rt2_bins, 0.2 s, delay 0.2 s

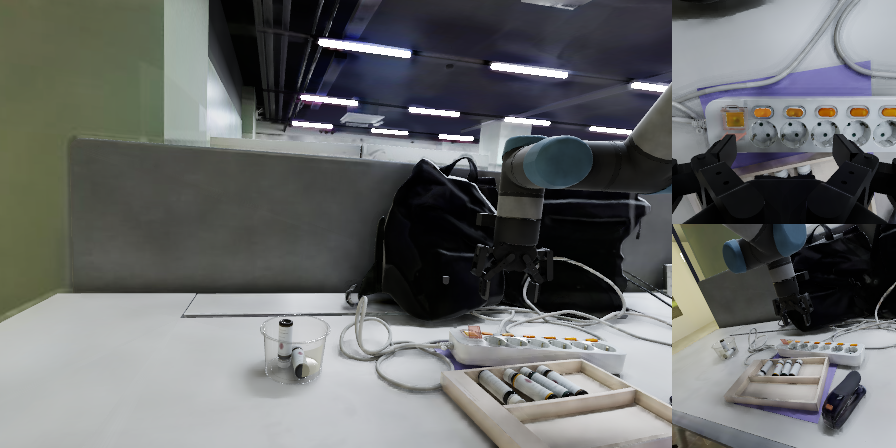R 587 -82 125, 0 0 -100, -19 -98 0, 85. Camera 33 383 312, 97 -20 -10, -19 -98 6

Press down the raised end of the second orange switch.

0 128 128 128 128 128 128 1
